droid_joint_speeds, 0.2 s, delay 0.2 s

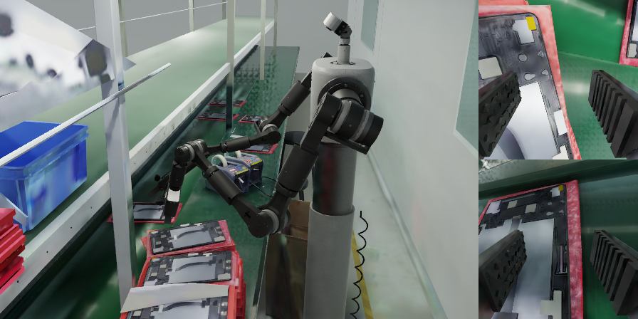R joints -53 91 66 -44 16 25 16, 792 -112 54, 76 27 -59, 13 -95 -26, 48. L joints -113 -88 117 -102 -18 99 -45, 597 282 155, 29 -26 -92, 15 -94 31, 49. Camera 125 1767 930, 13 -93 -34, -99 -14 0

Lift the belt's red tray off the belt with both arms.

[0.00, 0.00, 0.00, 0.00, 0.00, 0.00, 0.00, 0.40, 0.01, -0.01, 0.00, -0.01, 0.01, 0.01, -0.01, 0.40]
